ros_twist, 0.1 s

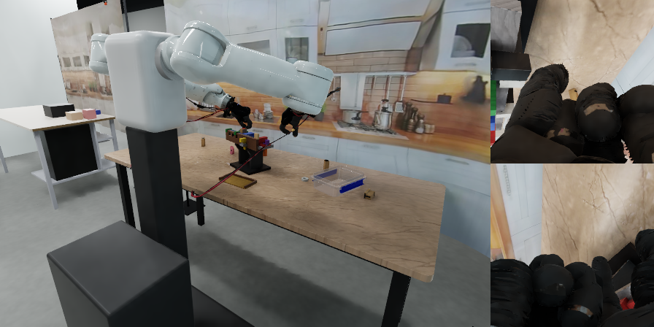R 517 -230 206, 26 -12 -96, -44 -90 0, 37, tips -13 -126 194, -14 -175 194, 6 -121 124, 17 -127 123, 27 -118 106. L 571 58 174, -14 -31 -94, 52 -83 20, 0, tips 14 132 187, -3 142 192, 3 115 136, 20 117 137, 34 114 113. Camera -528 -766 485, 75 57 -34, 60 -80 0

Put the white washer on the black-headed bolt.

right_twist: {linear: {x: -0.008, y: -0.070, z: -0.047}, angular: {x: 0.05, y: -0.04, z: 0.07}}
right_gripper: {position: 0.040}
right_thumb: {thumb_x: 0.000, thumb_y: 0.000, thumb_z: 0.000}
right_index: {index_x: 0.000, index_y: 0.000, index_z: 0.000}
right_middle: {middle_x: 0.000, middle_y: 0.000, middle_z: 0.000}
right_ring: {ring_x: 0.000, ring_y: 0.000, ring_z: 0.000}
right_little: {little_x: 0.000, little_y: 0.000, little_z: 0.000}
left_twist: {linear: {x: -0.001, y: -0.005, z: 0.010}, angular: {x: 0.00, y: 0.00, z: 0.00}}
left_gripper: {position: 0.000}
left_thumb: {thumb_x: 0.000, thumb_y: 0.000, thumb_z: 0.000}
left_index: {index_x: 0.000, index_y: 0.000, index_z: 0.000}
left_middle: {middle_x: 0.000, middle_y: 0.000, middle_z: 0.000}
left_ring: {ring_x: 0.000, ring_y: 0.000, ring_z: 0.000}
left_little: {little_x: 0.000, little_y: 0.000, little_z: 0.000}
